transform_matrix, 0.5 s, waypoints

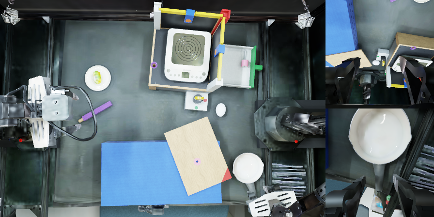R -243 -357 63, -1 0 -100, 24 -97 0, 53. L 28 215 295, 6 -49 -87, 99 12 0, 63. Camera -4 5 848, 8 -2 -100, 0 -100 2
right matrix: 0.970 0.243 -0.008 -0.243 0.243 -0.970 -0.001 -0.357 -0.008 -0.001 -1.000 0.063; gripper: 0.053
left matrix: -0.102 0.993 0.058 0.028 0.864 0.117 -0.490 0.215 -0.494 0.000 -0.870 0.295; gripper: 0.063

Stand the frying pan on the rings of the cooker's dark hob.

right matrix: 0.970 0.243 -0.010 -0.244 0.243 -0.970 0.000 -0.357 -0.009 -0.002 -1.000 0.018; gripper: 0.054
left matrix: -0.102 0.993 0.060 0.028 0.863 0.119 -0.490 0.215 -0.494 0.002 -0.869 0.295; gripper: 0.064
